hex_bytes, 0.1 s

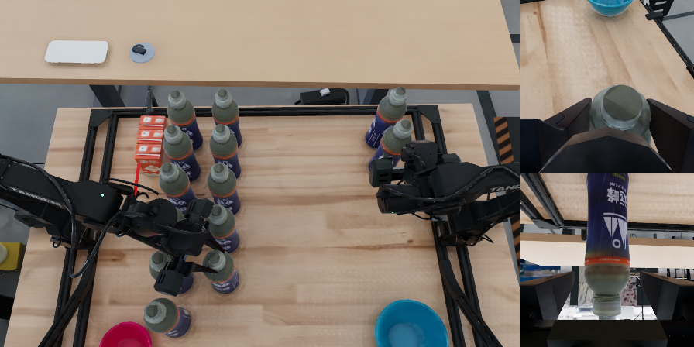R 316 844 439, -6 53 84, -100 1 -7, 76. L -101 803 188, 74 63 -24, -31 -1 -95, 39. Camera 1018, -1 91 42, 100 1 0

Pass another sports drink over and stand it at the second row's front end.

8068038438008008000838197FE7F27FA8217FB535
